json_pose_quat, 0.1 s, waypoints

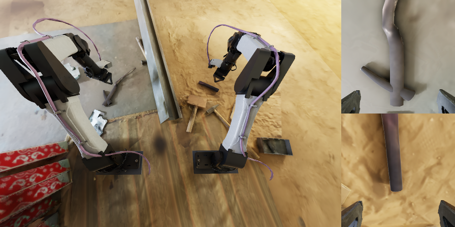R 494 -332 106, 1 -3 -100, 82 -57 2, 72. L 451 389 116, 2 -1 -100, -37 -93 0, 72. Camera 61 -4 655, 31 -2 -95, -1 -100 2
{"right": {"position": [0.494, -0.332, 0.106], "rotation": [0.016, 0.885, 0.464, -0.004], "gripper": 0.072}, "left": {"position": [0.451, 0.389, 0.116], "rotation": [0.001, 0.982, -0.186, 0.013], "gripper": 0.072}}

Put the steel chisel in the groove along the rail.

{"right": {"position": [0.492, -0.330, 0.092], "rotation": [0.006, 0.873, 0.487, -0.025], "gripper": 0.071}, "left": {"position": [0.451, 0.395, 0.102], "rotation": [0.007, 0.982, -0.187, 0.002]}}
